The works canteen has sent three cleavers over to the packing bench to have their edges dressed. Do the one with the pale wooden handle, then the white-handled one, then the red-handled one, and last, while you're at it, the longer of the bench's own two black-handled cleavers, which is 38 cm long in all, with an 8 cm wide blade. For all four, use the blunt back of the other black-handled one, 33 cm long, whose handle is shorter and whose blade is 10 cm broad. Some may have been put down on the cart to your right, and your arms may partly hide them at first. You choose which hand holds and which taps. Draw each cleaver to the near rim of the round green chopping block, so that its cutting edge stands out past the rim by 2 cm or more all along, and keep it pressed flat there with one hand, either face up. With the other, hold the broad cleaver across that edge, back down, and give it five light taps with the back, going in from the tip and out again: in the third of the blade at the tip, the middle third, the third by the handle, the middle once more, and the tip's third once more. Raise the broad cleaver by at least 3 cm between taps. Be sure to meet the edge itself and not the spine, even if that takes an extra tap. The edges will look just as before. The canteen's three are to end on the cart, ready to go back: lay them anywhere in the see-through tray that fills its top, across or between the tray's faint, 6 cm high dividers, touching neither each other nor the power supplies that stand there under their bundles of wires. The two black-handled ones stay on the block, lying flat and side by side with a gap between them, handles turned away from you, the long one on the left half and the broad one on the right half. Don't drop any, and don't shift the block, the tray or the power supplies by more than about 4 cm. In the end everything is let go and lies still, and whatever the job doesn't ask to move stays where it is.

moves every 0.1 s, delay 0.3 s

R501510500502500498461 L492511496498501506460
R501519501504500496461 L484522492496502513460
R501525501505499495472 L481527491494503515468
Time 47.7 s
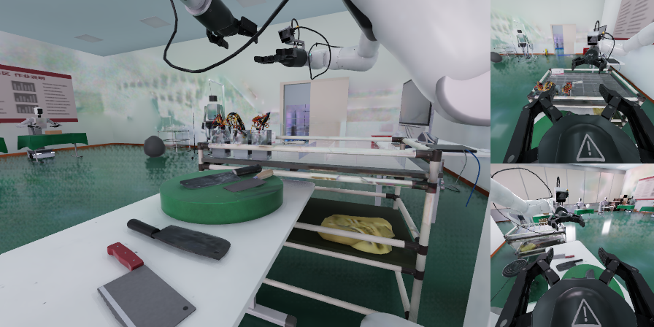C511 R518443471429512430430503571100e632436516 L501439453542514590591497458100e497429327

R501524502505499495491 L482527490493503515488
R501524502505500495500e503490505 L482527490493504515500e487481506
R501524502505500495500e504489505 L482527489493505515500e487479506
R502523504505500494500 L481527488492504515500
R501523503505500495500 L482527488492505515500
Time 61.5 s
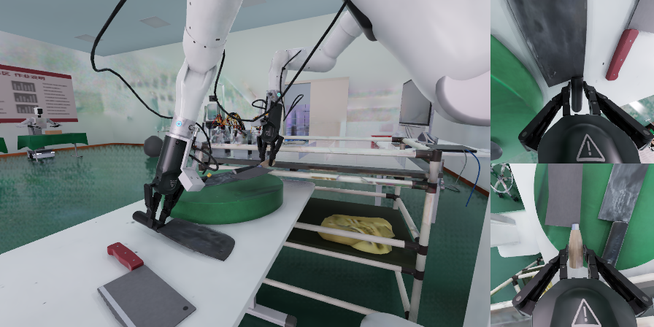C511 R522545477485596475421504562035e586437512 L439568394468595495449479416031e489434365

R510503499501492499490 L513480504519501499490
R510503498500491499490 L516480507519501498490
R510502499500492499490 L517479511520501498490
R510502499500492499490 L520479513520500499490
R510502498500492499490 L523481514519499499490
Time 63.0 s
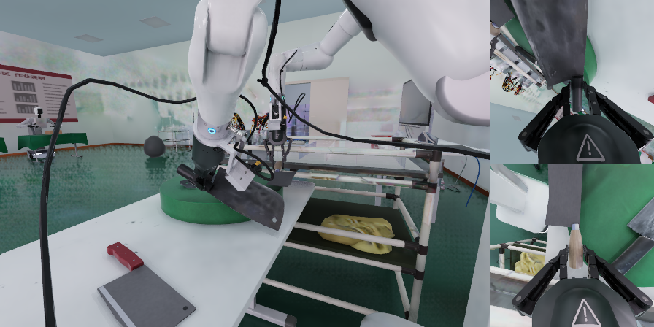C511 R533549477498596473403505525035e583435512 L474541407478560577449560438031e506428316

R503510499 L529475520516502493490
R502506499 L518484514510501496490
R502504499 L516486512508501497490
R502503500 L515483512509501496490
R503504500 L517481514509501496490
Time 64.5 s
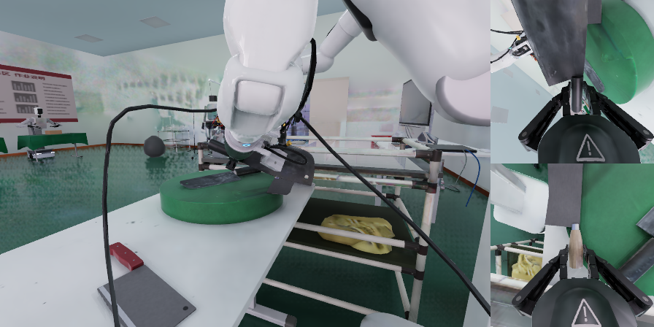C511 R533555477498596473403505525035e583438509 L495525420490531594461586467031e514443322

L502493504
L501494502
L500494502
L500494502
L499494502
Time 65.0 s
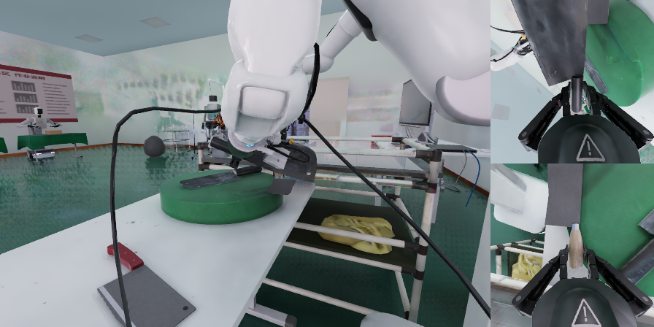C511 R534556477499596473403506525035e583438509 L497524421490529595462587469031e514444323

L499496502
L500497502
L500497501
hold
hold
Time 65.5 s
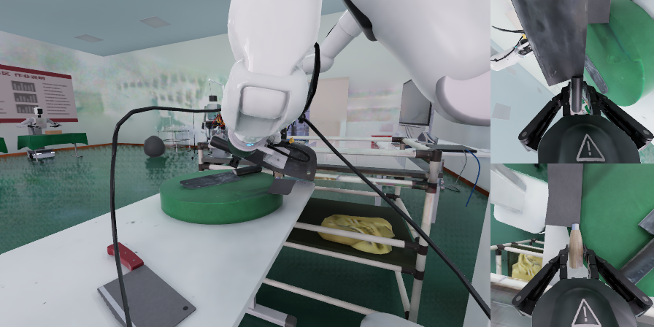C511 R534556477499596473403506525035e583438509 L497523421490528595462588470031e514444322

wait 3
R499500500
R499501500
R500502500
R500500500
hold
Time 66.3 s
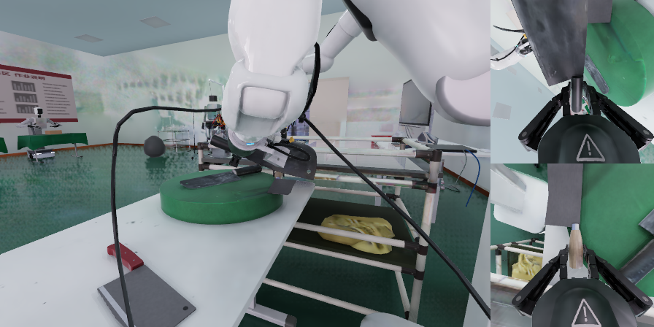C511 R534556477499596473403506525035e582438509 L497523421490528595462588470031e514444322

hold
hold
hold
R500501500
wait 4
L507510508499496499490
L513519516498491497490
L520527517498490495490
L519527516497490495490
L511517510498494497490
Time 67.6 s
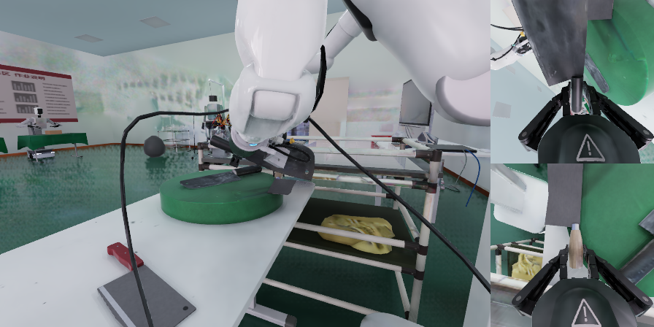C511 R534556477499596473403506525035e582438509 L498525425484529594464587467031e516445322

L507516505500498498490
L503521501
L507520503
L509512504
L507507502
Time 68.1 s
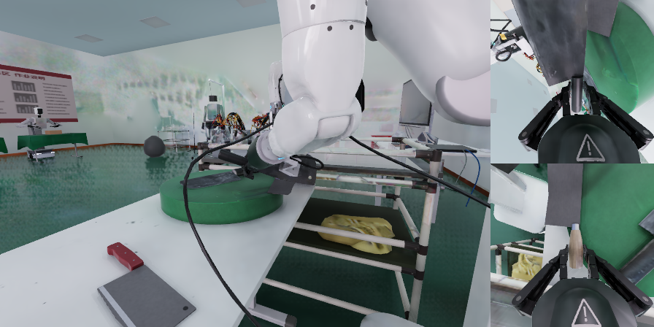C511 R534556477499596473403506525035e582438509 L501536429476532592471588462031e523451324

L505506500
L505507500
L506507501
L507506501
L506507500499500500490
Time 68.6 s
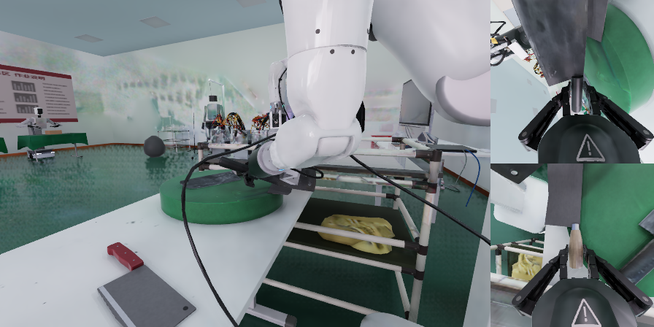C511 R534556477499596473403506525035e582438509 L502540430476531592471588463031e527456329

L506507500
L504508500
L503508500
L500500500500500500490
L500500500
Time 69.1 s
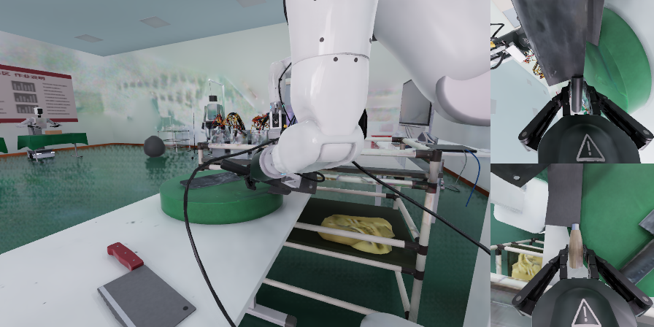C511 R534556477499596473403506525035e582438509 L502542430476531592471588463031e529458331

hold
L500503500
L502502500
L502502501
L502502501
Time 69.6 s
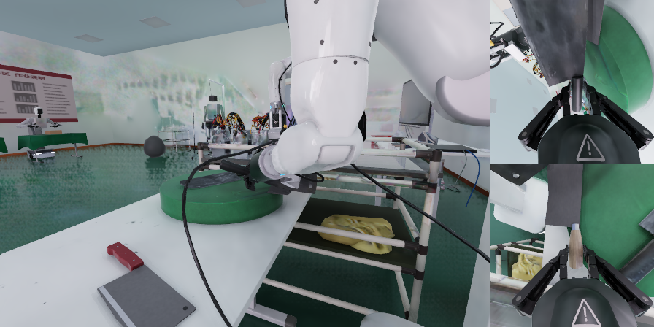C511 R534556477499596473403506525035e582438509 L502542430476531592471588463031e528458331

L503491503
L504480504
L503473507
L502474510
L507485515
L508496518
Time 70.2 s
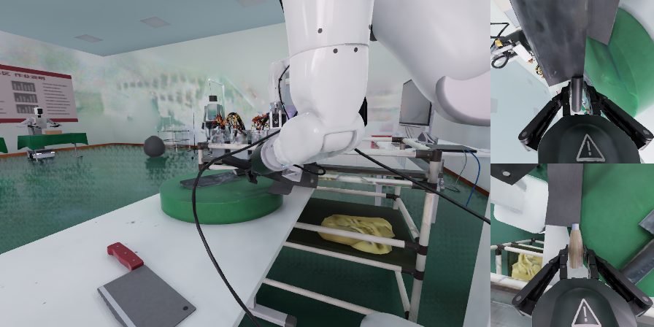C511 R534556477499596473403506525035e582438509 L503535433476531592470588463031e525454327

L508512516
L507517514
L506515508
L505511505
L503511503
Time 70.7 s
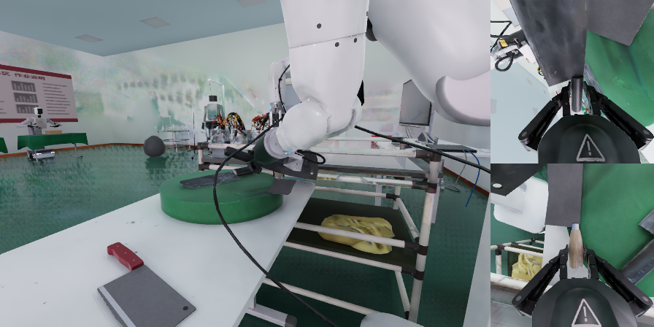C511 R534556477499596473403506525035e582438509 L506535440475532592471588462031e524452325

L503510502
L504504502
L503502502
L503503501501500501490
L503503501
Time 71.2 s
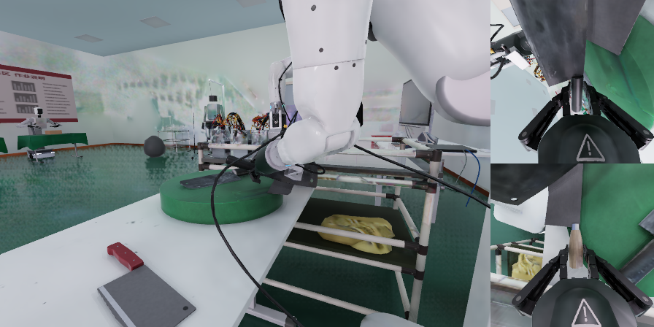C511 R534556477499596473403506525035e582438509 L506540441475532592471588462031e527457331

L505503501
L504505500
L500500500
L500500500
hold
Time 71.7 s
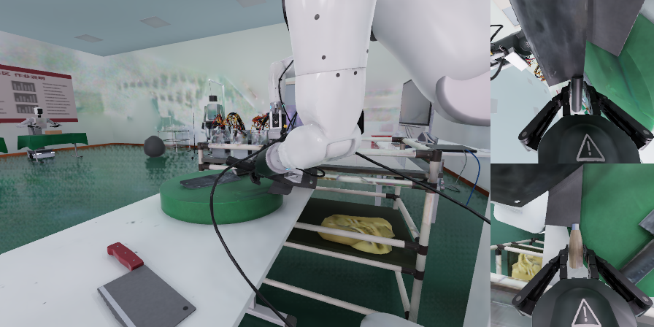C511 R534556477499596473403506525035e582438509 L506541441475530592470588463031e529459332

hold
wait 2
L502491502
L503480504
L503472508
L505473510
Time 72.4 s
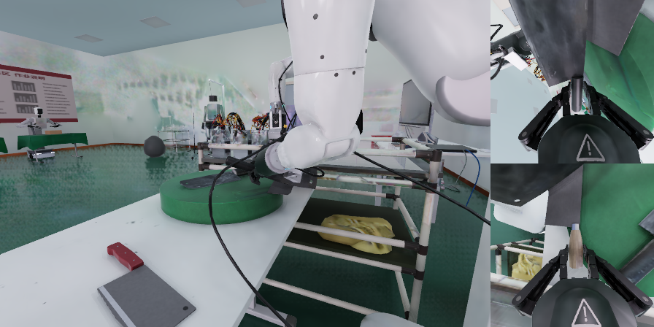C511 R534556477499596473403506525035e582438509 L507540442475531592470588463031e527458331

L509484515
L510496518
L509511515
L508516512501499499490
L505514508
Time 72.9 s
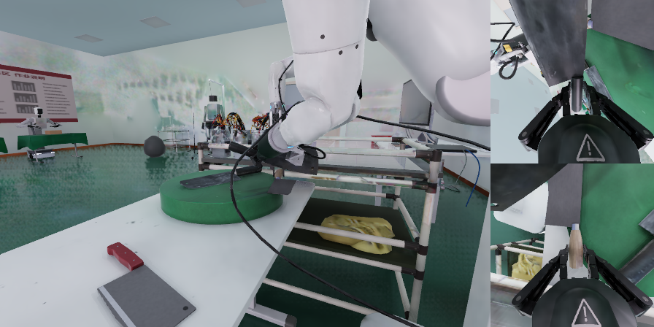C511 R534556477499596473403506525035e582438509 L509530448475531592470588462031e525454326

L504509506
L503510503
L502509502
L503503503
L502500503501501501490
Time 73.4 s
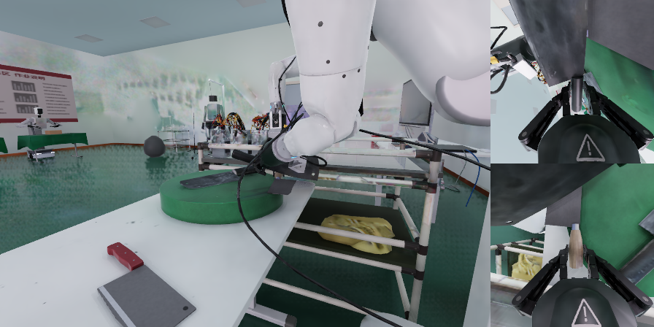C511 R534556477499596473403506525035e582438509 L510538451474531592471588462031e528459332

L502501503
L501502502
L502501502
L502501502500500501490
L500500500500500500490
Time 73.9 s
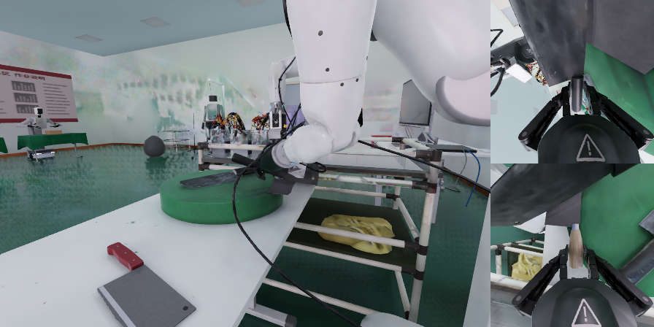C511 R534556477499596473403506525035e582438509 L511540451474530592470588463031e530461334

L500500500
hold
hold
hold
hold
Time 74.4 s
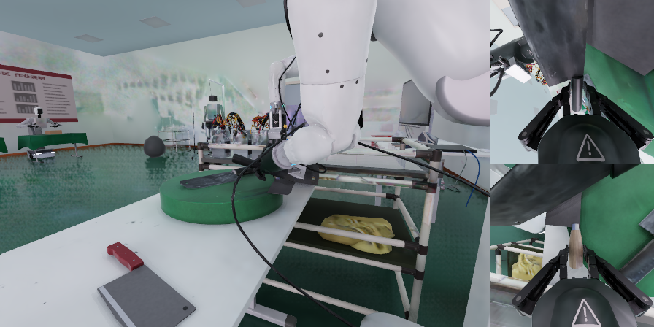C511 R534556477499596473403506525035e582438509 L511540452474530592470588463031e529460334

L500489499
L499479496
L495475489
L494477484
L493488481
L491497479
L494512482499500501490
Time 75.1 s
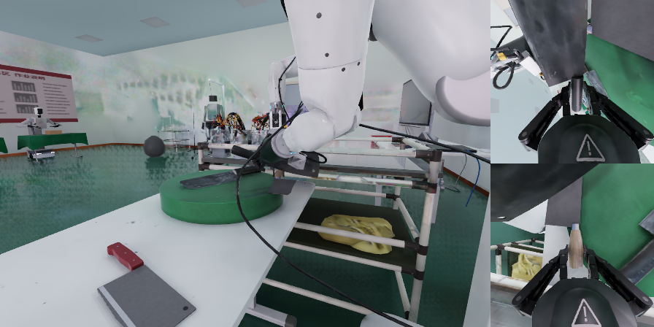C511 R534556477499596473403506525035e582438509 L510530449475530592470588463031e527456328

L497520488
L501518494
L502512499
L500510502
L501509502
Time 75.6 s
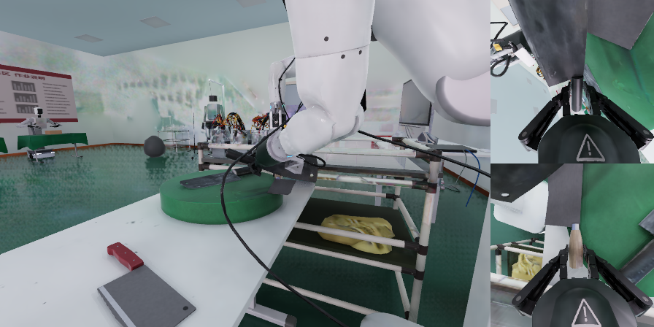C511 R534556477499596473403506525035e582438509 L507536441474531591470587462031e526455327

L502504502501501501490
L501502502
L501501502
L501501501
L500500500
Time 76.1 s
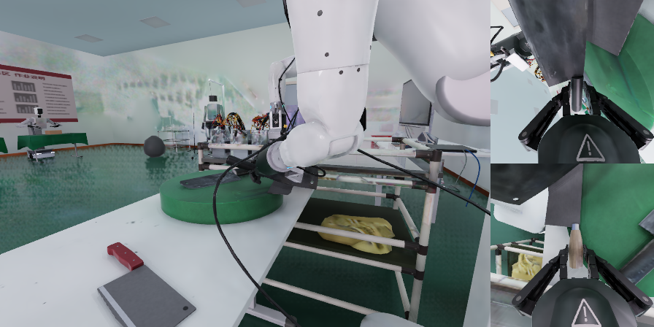C511 R534556477499596473403506525035e582438509 L506540441474530592469587462031e529459331

hold
hold
hold
L500490498
L499479496
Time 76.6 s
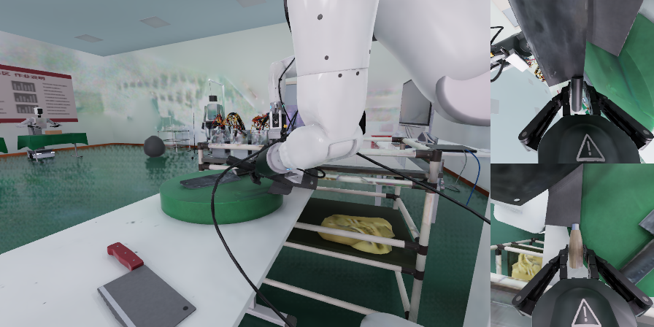C511 R534556477499596473403506525035e582438509 L506541441474530592469587463031e528458330

L495475489
L494477483
L494488480
L493498478
L496512482
L499520488
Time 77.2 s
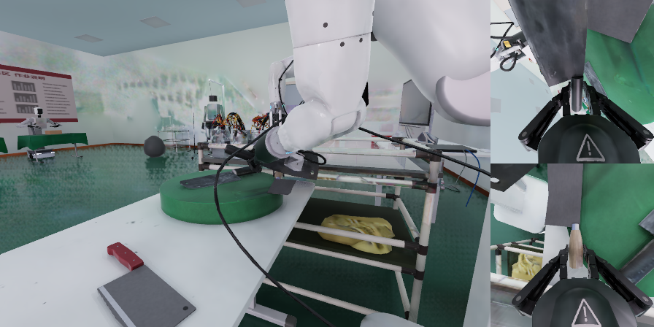C511 R534556477499596473403506525035e582438509 L505530436475530592469588463031e525452324

L502519495
L503513499
L502511501
L502510502
L501504502
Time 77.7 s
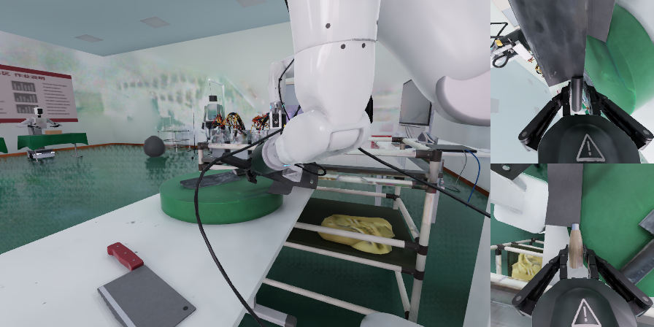C511 R534556477499596473403506525035e582438509 L503538430474530592469587462031e528455327

L500501502
L500501501
L501503501500500501490
L501503501
L500500500
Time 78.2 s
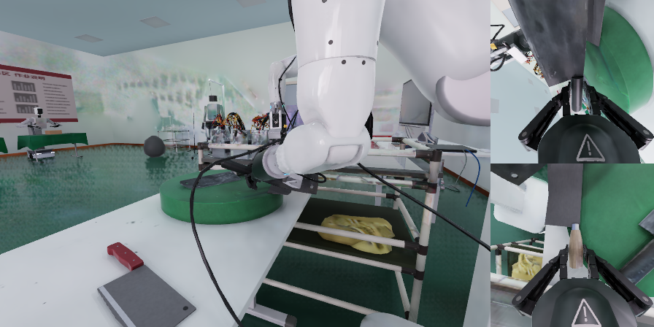C511 R534556477499596473403506525035e582438509 L503541430474530592469587462031e531459331

L500500500
hold
hold
hold
hold
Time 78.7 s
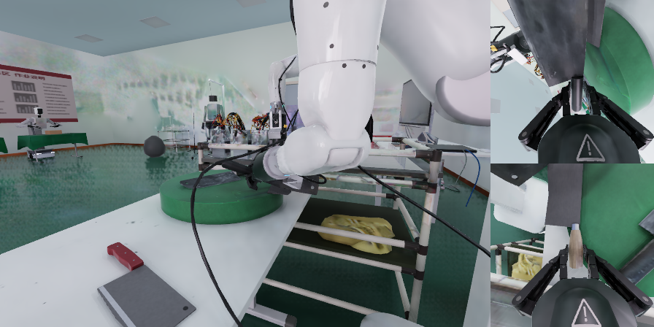C511 R534556477499596473403506525035e582438509 L504541431475530592468587463031e530458330

L499488499
L499474499
R500494500 L497472492
R500487500 L496478486
R501478502 L495485478
R500472504500502500490 L494488474
R503470509499505500490 L493490471
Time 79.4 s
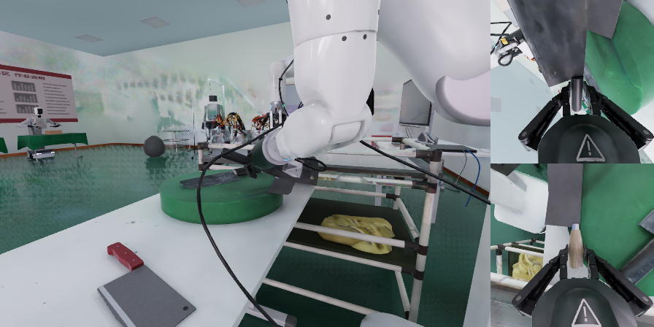C511 R535554477499596474403506525035e584436511 L503531429474530592468587463031e525451322

R505470513499506501490 L495490470
R509470517500508500490 L498494482
R509470517500508499490 L501498495
R509470518499508499490 L503498501
R510471518499508500490e517474516 L502498501
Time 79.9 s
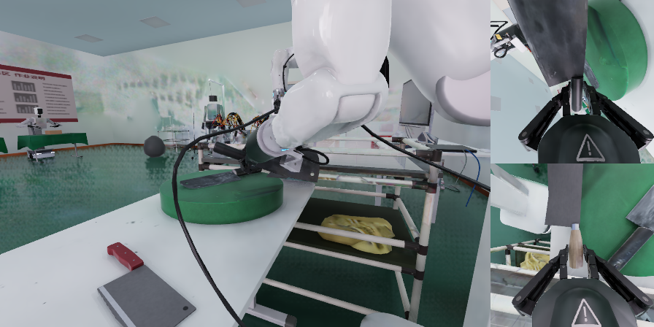C511 R538540482497596474406506534035e589429517 L499527416474530592468587462031e524445316

R512472519499508499490e518473516
R513474521499509498490
R514477522499510498490
R516479524499509498490
R517482525499510498490e519479509
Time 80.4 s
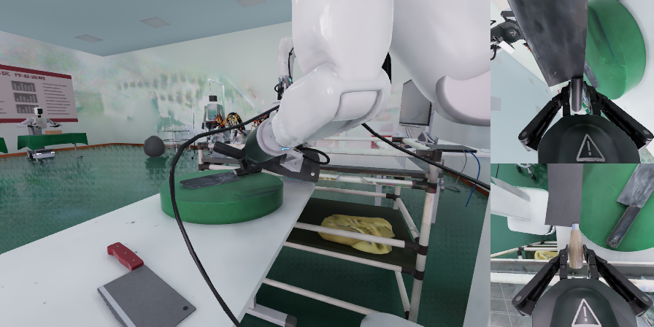C511 R544527492496596473412509547035e597419524 L499526416474530592468587463031e523444316

R517485526500510498490e520478508
R519489527500510499490
R519492527500510500490
R521495527500510501490
R520495527500510502490
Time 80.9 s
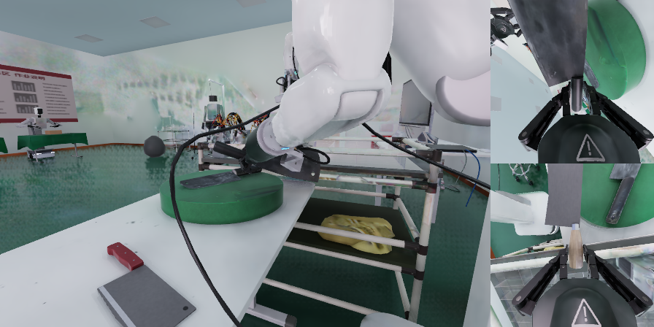C511 R553519505495596474422512561035e607411528 L500526416474530592468587463031e523444316

R521496527500511502490e530489501
R521497527500510502490e528489499
R520498528500510502490
R520499528500510503490
R520499526500510503490
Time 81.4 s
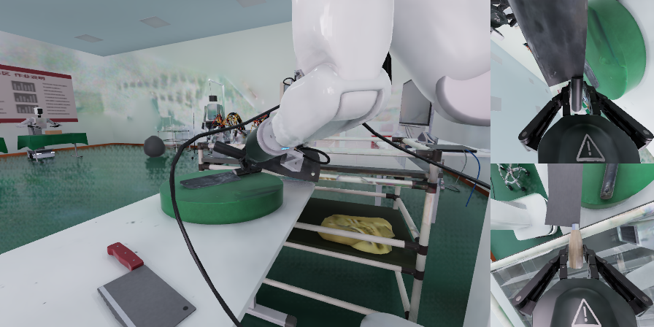C511 R565518519489596476433511573035e621408528 L500526416474530592468587463031e523444316

R521499526500511502490
R519499526500510503490
R520499526500510503490
R520500527500510502490
R519501527500510502490
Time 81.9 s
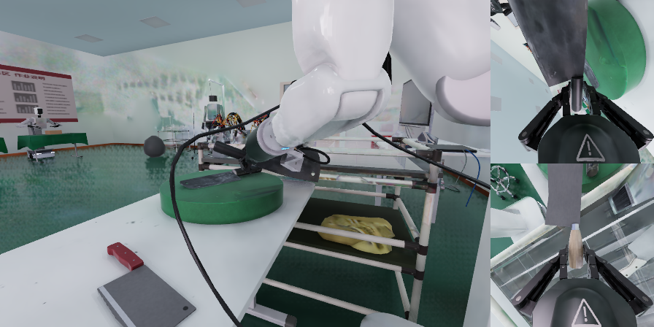C511 R576519533482596479445508583035e633406527 L500526416474530592468587463031e523444316

R519502526499510502490
R520502525500510502490
R519503524500510501490
R518504525500510501490
R515507524501510501490
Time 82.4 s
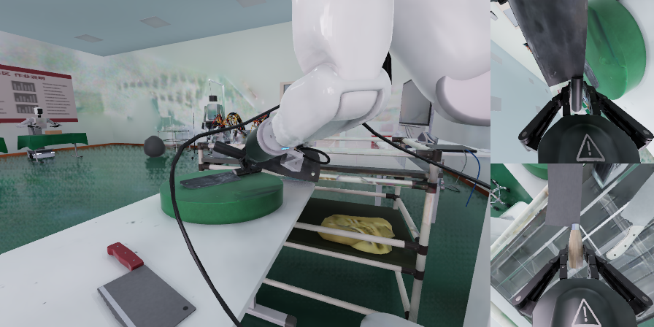C511 R589521547477596483461507592035e638406525 L500526416474530592468587463031e523444316

R512509520502510501490
R506516513501506501490
R502521507
R496519501
R491512499
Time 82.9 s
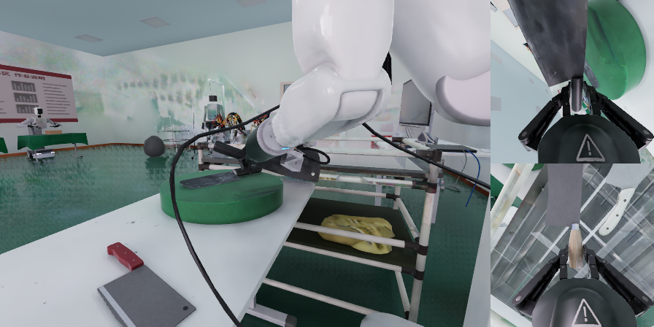C511 R599526559475596489475505597035e637408525 L500526416474530592468587463031e523444316

R492505500500500501514
R494500500500500501510
R496498500500500501508
R496499500
R496499501
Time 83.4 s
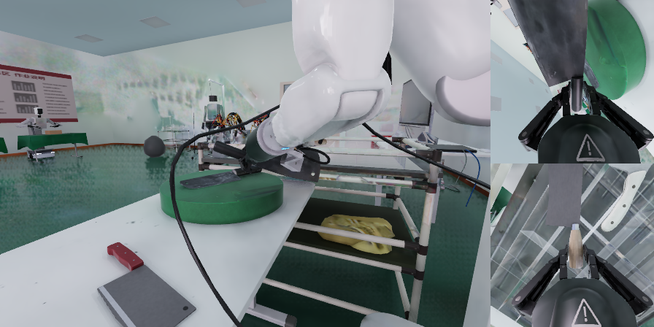C511 R599533559475596489476505597043e634412525 L500526416474530592468587463031e523444316

R496498501
R497499500
R500485501
R503472502
R505480503
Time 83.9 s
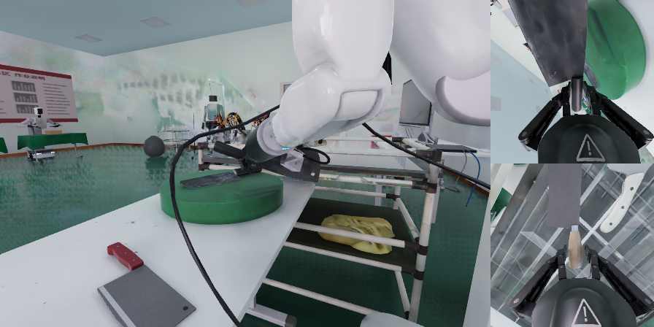C511 R598532559475596489476505597043e634411525 L500526416474530592468587463031e523444316

R507484502501500499518
R506481501500500499518
R506479503500500500511
R506489501
R505492501
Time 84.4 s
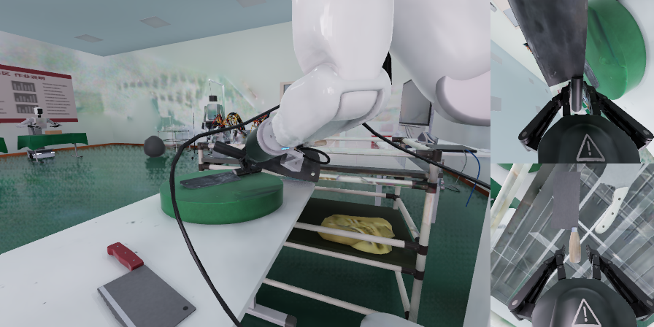C511 R598521560474596489476505597059e637407525 L500526416474530592468587463031e523444316

R505491500
R504490501
R504492501
R503493501
R504493501
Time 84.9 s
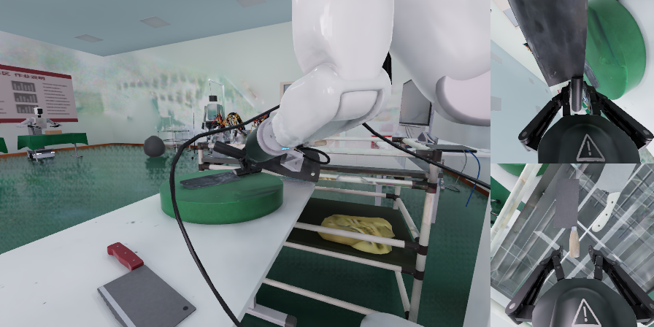C511 R599515560474596489475505597061e638404525 L500526416474530592468587463031e523444316

R504493501
R504494501
R504497500
R504500500
R503501500
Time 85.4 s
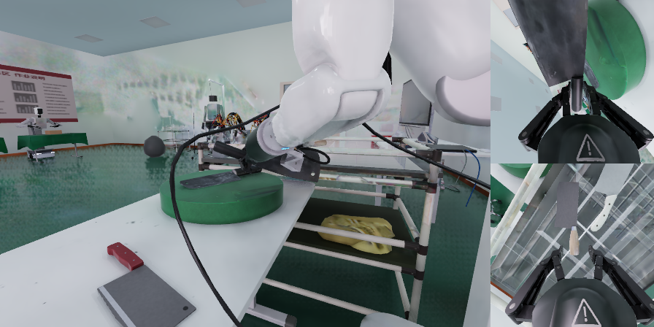C511 R599511561474596489475505597061e638403525 L500526416474530592468587463031e523444316

R502501500
R503501500
R503501500
hold
hold
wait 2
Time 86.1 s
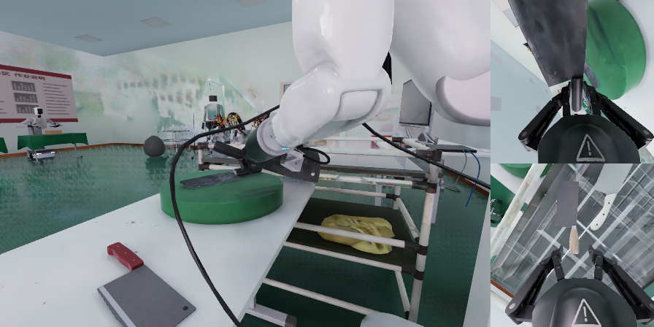C511 R600511561474596489476505597061e639403525 L500526416474530592468587463031e523444316

R488502505501504503500
R477503511501508506500
R472503514501510507500
R472504515501510507500
R470503514501509508500
R470503514501510508500
R471503514501510507500
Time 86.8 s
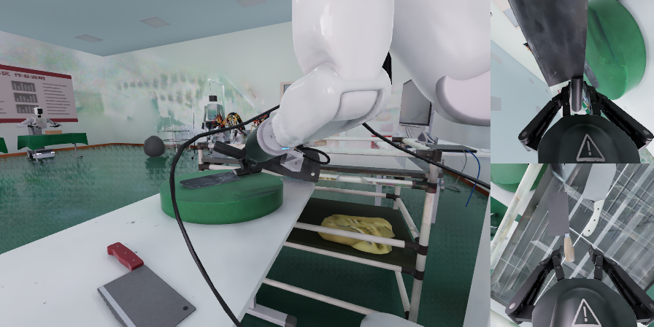C511 R591513566465593494488502599061e640404525 L500526416474530592468587463031e523444316

R472503514501510507500
R475503514501509507500
R479502511501508506500
R482501509501507505500
R489499506501503503500
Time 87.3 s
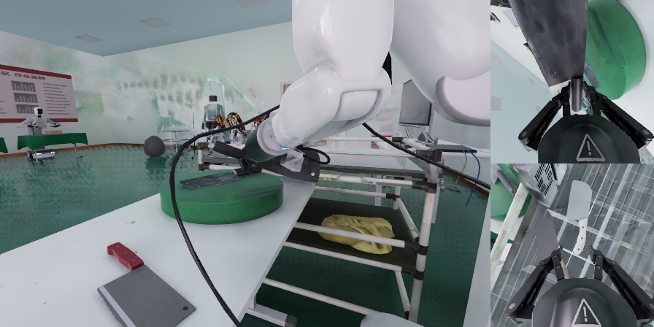C511 R577515572453588502506500600061e641407524 L500526416474530592468587463031e523444316

R493500505500503502500
R490500505500504503500
R489500505500503503500
R491499504500502502500
R491500504500503502500
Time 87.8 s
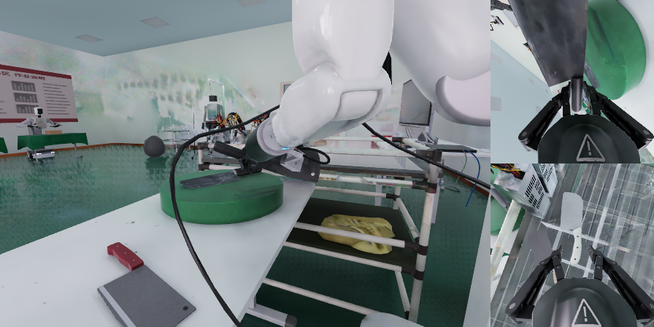C511 R571516575449586507514500599061e642408523 L500526416474530592468587463031e523444316

R491500503500503502500
R492500503501502502500
R494499503
R497498502
R498498502
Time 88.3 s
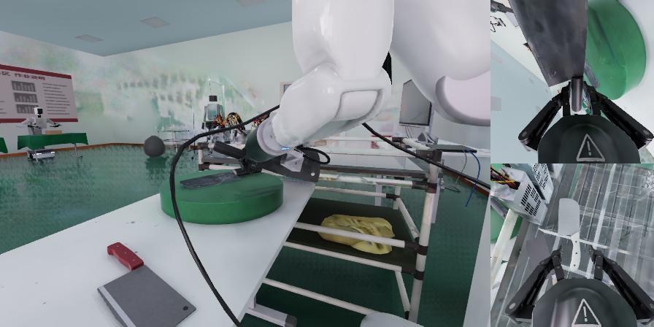C511 R567517577447584509518500598061e642409523 L500526416474530592468587463031e523444316

R499498502
R499498501
R498498501
hold
hold
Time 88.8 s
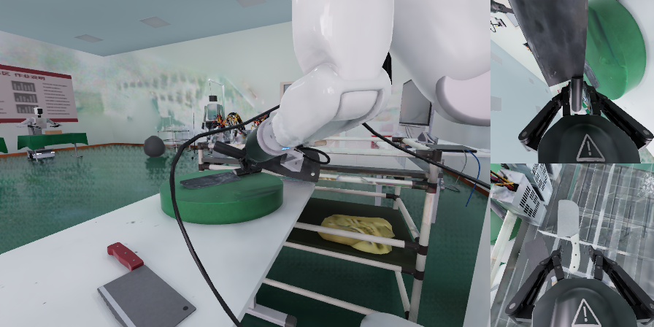C511 R567517577447584510518500598061e642409523 L500526416474530592468587463031e523444316

hold
hold
R496512500500500501500
R493525501
R493532499
R490531500499500501500
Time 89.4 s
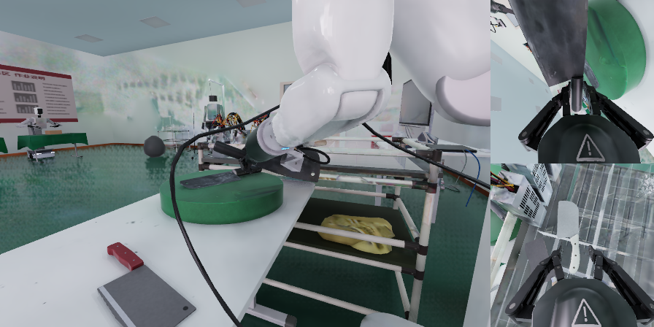C511 R566518578446583510518500598061e640411523 L500526416474530592468587463031e523444316

R490528499499500501473
R490525496498500501473
R492517496499499501482
R494511496
R496505498
